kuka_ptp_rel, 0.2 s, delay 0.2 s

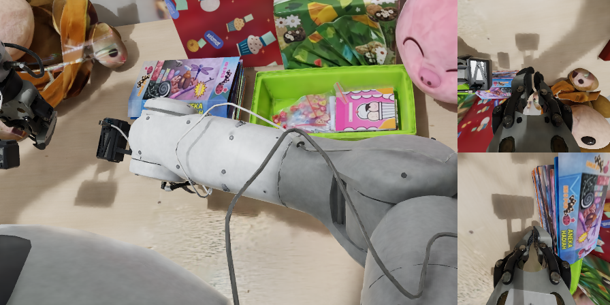R joints -23 -88 0 -71 -60 -1 56, 485 130 37, 52 31 -80, 86 -17 49, 0. L joints -29 -36 37 -96 153 -31 63, 422 312 159, -1 0 -100, 0 100 0, 0. Camera 4 -212 741, 53 28 -80, 16 -96 -24

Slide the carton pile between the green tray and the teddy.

R: PTP_REL {A1 0.14, A2 0.15, A3 0.11, A4 -0.48, A5 0.10, A6 0.03, A7 0.34}
R: GRIP(0.5)
